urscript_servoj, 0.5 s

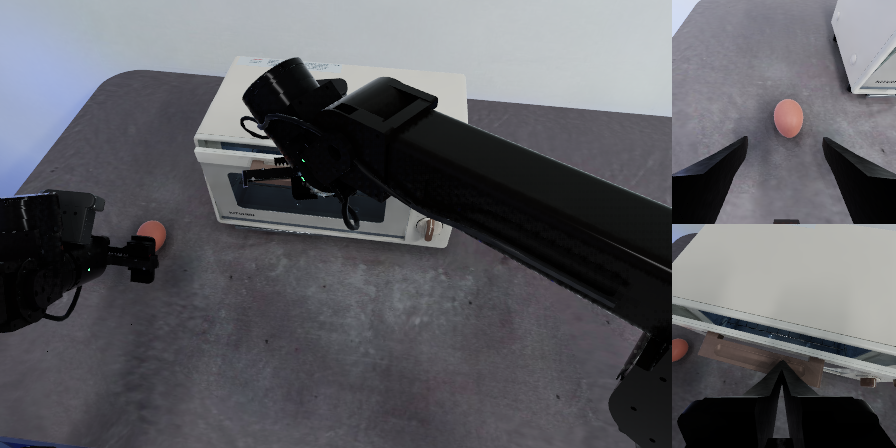R joints 54 118 113 -49 27 30, 378 72 197, 65 16 -74, 24 -97 0, 0. L joints 15 74 26 7 13 10, 332 352 68, 75 -1 -66, -2 -100 0, 76. Camera -39 1 611, 64 8 -77, 12 -99 0
servoj([0.9344, 2.0609, 1.9751, -0.8527, 0.4723, 0.5308]) # right
rq_move(255) # right
servoj([0.2531, 1.2979, 0.4600, 0.1214, 0.2349, 0.1700]) # left
rq_move(33) # left

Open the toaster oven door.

servoj([1.0736, 1.8856, 1.5104, -0.5265, 0.6202, 0.5878]) # right
